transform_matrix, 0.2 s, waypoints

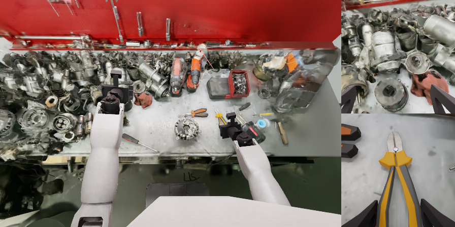R 484 -251 24, 67 14 -72, 20 -98 0, 51. L 602 300 238, 79 9 -60, 0 -99 -15, 89. Base. Head 0 66. Camera 160 60 934, 40 0 -92, 0 -100 0
right matrix: 0.710 0.203 0.674 0.484 0.144 -0.979 0.142 -0.251 0.689 -0.004 -0.725 0.024; gripper: 0.051
left matrix: 0.610 0.001 0.793 0.602 -0.120 -0.988 0.093 0.300 0.784 -0.151 -0.603 0.238; gripper: 0.089
base: 0.000 0.000 0.000
head: 0.000 1.159

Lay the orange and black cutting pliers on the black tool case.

right matrix: 0.713 0.208 0.670 0.487 0.150 -0.978 0.145 -0.250 0.685 -0.003 -0.729 0.024; gripper: 0.036
left matrix: 0.609 0.001 0.793 0.602 -0.119 -0.988 0.093 0.300 0.784 -0.151 -0.602 0.238
base: -0.001 0.000 0.000
